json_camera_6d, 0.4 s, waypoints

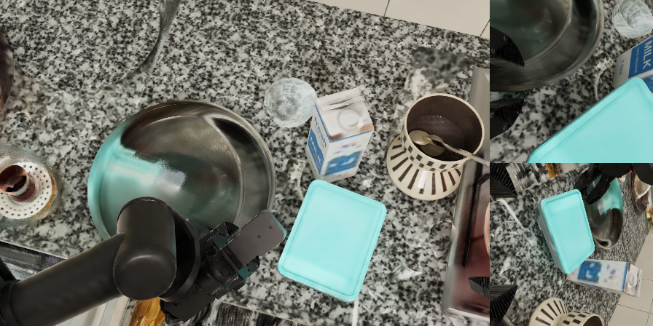R 290 208 905, -54 -32 77, 75 -61 27, 100. L -8 139 1049, 24 -11 96, 62 78 -7, 39. Camera 1062, 0 -40 -91
{"right": {"position": [0.290, 0.208, 0.905], "rotation": [-0.383, -0.725, -0.572, 0.746, -0.608, 0.270], "gripper": 0.100}, "left": {"position": [-0.008, 0.139, 1.049], "rotation": [0.746, -0.614, -0.256, 0.621, 0.781, -0.065], "gripper": 0.039}}

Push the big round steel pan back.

{"right": {"position": [0.291, 0.208, 0.904], "rotation": [-0.380, -0.726, -0.573, 0.748, -0.606, 0.271], "gripper": 0.100}, "left": {"position": [-0.008, 0.139, 1.054], "rotation": [0.746, -0.614, -0.258, 0.621, 0.781, -0.066], "gripper": 0.040}}
